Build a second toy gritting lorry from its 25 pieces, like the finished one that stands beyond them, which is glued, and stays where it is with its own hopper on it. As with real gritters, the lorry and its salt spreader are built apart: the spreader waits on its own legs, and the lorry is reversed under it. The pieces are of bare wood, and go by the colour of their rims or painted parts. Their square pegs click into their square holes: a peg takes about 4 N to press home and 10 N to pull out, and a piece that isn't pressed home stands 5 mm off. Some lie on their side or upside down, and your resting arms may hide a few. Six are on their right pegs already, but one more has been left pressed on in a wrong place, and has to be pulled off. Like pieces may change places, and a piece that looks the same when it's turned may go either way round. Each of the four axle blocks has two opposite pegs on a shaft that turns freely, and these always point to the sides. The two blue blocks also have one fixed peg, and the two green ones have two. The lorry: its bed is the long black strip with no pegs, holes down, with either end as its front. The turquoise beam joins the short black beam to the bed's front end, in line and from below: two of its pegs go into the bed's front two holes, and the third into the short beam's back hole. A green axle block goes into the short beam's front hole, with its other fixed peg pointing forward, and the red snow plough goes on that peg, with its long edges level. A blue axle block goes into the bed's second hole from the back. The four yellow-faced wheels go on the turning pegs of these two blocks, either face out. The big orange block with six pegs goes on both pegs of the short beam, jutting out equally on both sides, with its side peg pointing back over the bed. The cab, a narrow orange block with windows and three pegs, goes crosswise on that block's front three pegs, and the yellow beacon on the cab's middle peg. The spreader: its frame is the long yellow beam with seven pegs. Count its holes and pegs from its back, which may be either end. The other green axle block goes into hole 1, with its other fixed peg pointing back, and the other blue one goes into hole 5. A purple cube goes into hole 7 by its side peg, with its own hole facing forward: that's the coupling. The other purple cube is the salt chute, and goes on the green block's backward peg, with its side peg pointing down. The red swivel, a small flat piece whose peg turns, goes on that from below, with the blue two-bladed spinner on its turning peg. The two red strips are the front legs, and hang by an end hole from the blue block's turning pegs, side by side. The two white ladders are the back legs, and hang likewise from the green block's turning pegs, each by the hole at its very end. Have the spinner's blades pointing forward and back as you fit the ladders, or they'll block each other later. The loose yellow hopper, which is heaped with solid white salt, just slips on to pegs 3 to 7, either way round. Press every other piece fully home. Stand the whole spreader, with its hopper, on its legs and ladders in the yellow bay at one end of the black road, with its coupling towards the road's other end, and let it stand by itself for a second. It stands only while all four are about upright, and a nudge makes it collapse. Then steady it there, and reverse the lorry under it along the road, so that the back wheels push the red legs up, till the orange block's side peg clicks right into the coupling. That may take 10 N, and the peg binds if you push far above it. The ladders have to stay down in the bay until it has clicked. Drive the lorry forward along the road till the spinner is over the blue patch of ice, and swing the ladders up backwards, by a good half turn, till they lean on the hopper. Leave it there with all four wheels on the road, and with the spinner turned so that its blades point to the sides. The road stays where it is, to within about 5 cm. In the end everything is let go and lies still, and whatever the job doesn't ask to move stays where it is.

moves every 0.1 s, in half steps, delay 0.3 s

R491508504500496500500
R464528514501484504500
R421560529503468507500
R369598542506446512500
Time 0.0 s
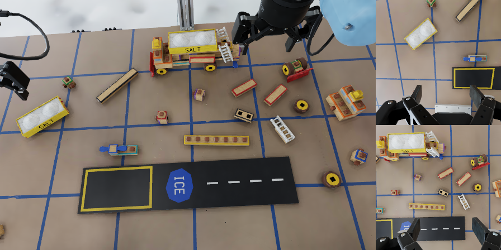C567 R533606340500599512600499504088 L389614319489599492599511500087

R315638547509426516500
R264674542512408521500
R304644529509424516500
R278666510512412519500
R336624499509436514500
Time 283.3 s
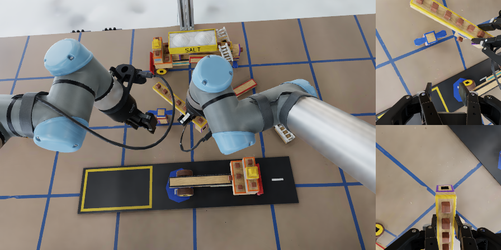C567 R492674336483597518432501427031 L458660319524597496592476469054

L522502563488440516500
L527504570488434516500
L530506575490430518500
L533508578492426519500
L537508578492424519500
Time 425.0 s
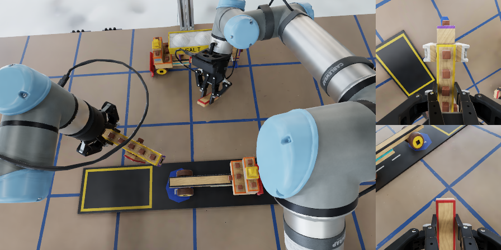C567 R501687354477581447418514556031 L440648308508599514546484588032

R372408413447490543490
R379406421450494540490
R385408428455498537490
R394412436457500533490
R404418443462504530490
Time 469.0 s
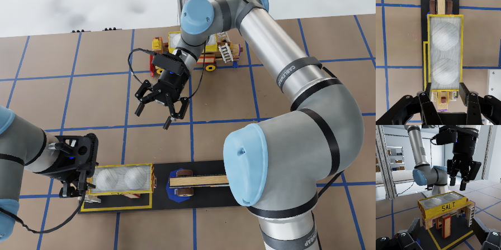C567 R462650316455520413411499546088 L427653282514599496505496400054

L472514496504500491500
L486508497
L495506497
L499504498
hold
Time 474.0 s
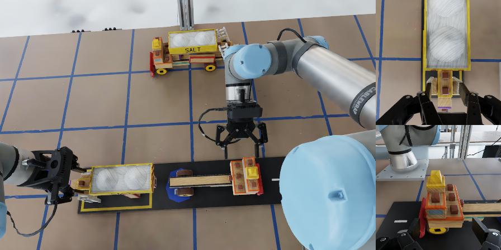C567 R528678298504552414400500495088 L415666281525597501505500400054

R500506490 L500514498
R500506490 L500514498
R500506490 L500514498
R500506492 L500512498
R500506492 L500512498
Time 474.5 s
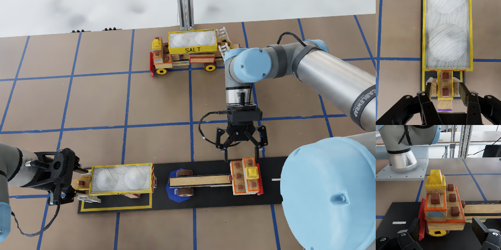C567 R529679296504552414400500495088 L415668281525597501505500400054

R499506494 L500510498
R499504494 L502510499
R499504494 L502508499
R499504494 L500508498
R500504492 L500510498
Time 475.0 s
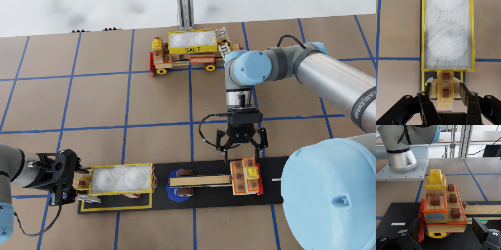C567 R529680295504552414400500495088 L415670281525597501505500400054

R500504492 L500510498
R500504492 L500510500
R499504494 L500508500
R499504494 L500508500
R499504494 L502508499
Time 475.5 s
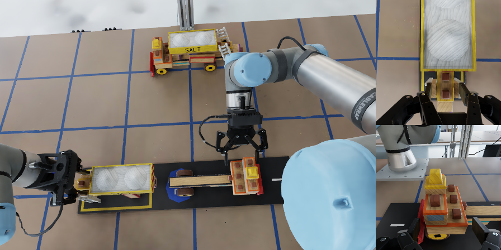C567 R529681294504552414400500495088 L415671281525597501505500400054

R499504494 L502508499
R499502496500500498460 L502506499500500500460
R499502498500500498460 L502504499500500500460
R499502498500500498460 L500502498500500500460
hold
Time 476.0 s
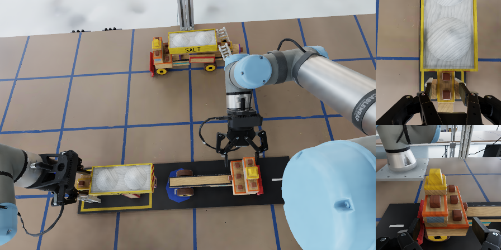C567 R529681293504552414400500495088 L415672281525597501505500400054

R500500500500500500460 L500502498500500500461
R500500500500500500460 L500502498500500500469
R500500500500500500460 L500500498500500500469
R500500500500500500460 L500500498500500500469
hold
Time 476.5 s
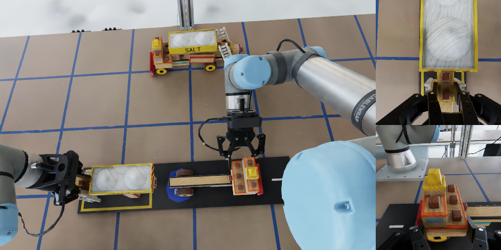C567 R529681293504552415400500495065 L415673281525597501505500400031

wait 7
R498500500
R496500499
R490500498
R484500498
R474500496
R468500497
R462502497
R458502496
R457502498
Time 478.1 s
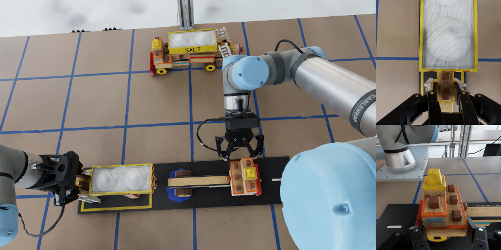C567 R527681292504552415400500495065 L415673281525597501505500400031

R455502498
R455502498
R455502498
R455502500
R457502500
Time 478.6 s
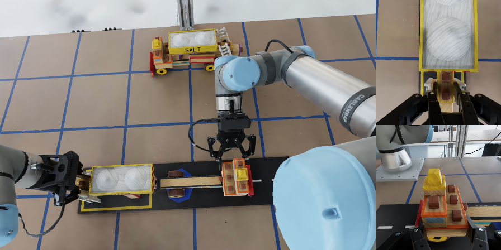C567 R521681292504552415400500495065 L415673281525597501505500400031

R457502500
R457502500
R457502500
R455502498
R455502498
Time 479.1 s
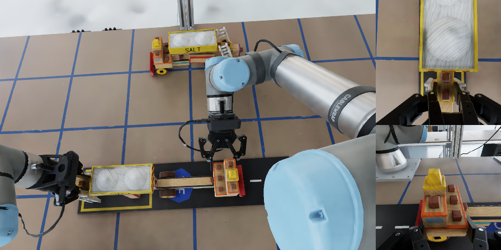C567 R514681292505552415400500495065 L415673281525597501505500400031

R455502498
R455502498
R455502500
R455502500
R455502500
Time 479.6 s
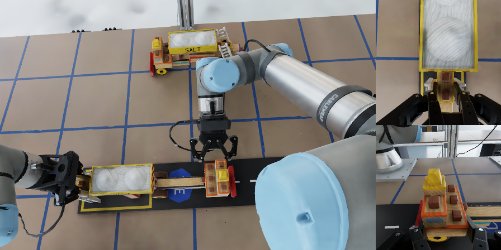C567 R508681291504552415400500495065 L415673281525597501505500400031

R455502500
R455502500
R455502498
R455502498
R455502498
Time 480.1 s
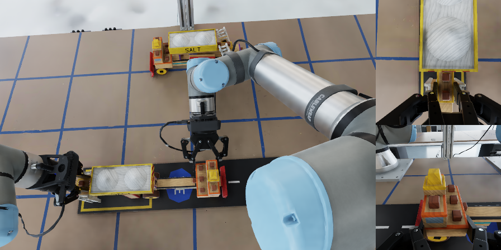C567 R501681291505552415400500495065 L415673281525597501505500400031

R455502498
R455502500 L502502500500500502490
R455502500
R455502500
R457502498 L500500500501500504490
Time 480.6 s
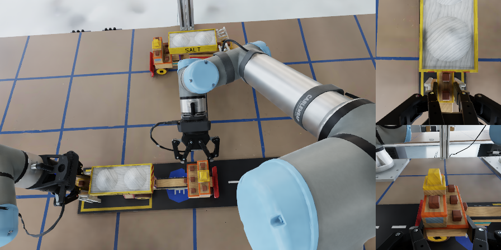C567 R495681291505552415400500495065 L415673281525597501505500400031

R466502498
R467502499
R469502499 L500500500
R471502500
R471502500
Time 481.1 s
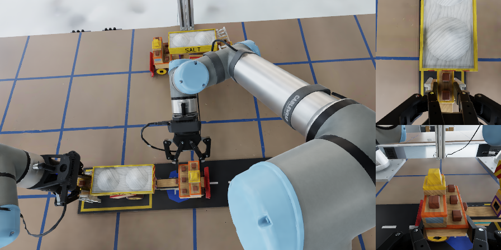C567 R489681290505552415400500495065 L415673281523597501505500400031

R473502500
R475502500
R477502501 L500500500500500502490
R482502500
R482502500
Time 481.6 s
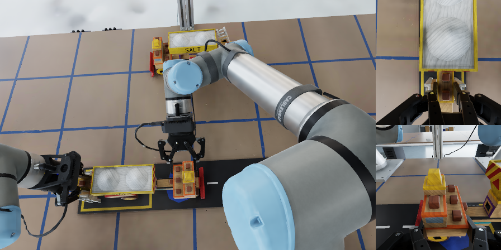C567 R485681290505552415400500495065 L415673281523597501505500400031

R484502500
R484502500
R485502501
R485502501
R487502501
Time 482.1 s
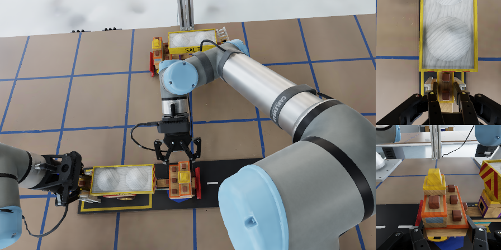C567 R482681290505552415400500495065 L415673281522598501505500400031

R490502500
R492502500
R492502500
R492502500
R490502500
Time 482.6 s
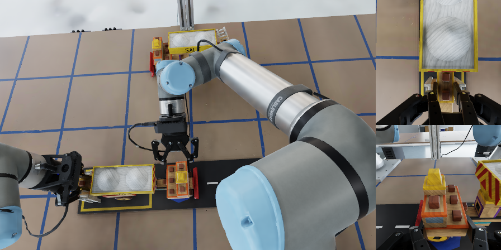C567 R480681290505552415400500495065 L415673281522598501505500400031

R490502500
R490502500
R490502500
R492502500
R492502500
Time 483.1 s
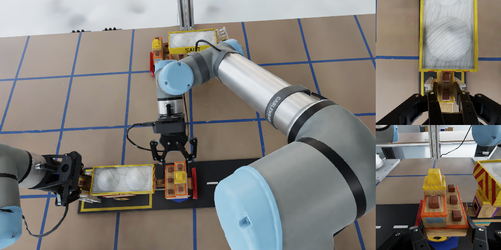C567 R479681290505552415400500495065 L415673281522598501505500400031

R492502500
R492502500
R494502501
R496502501
R496502501
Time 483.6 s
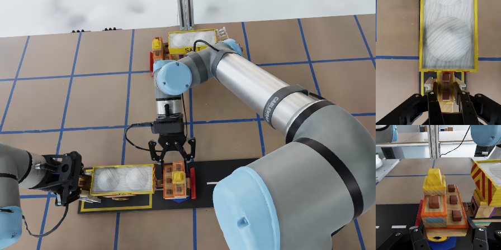C567 R478681290505552415400500495065 L415673281522598501505500400031

hold
hold
hold
hold
hold
hold
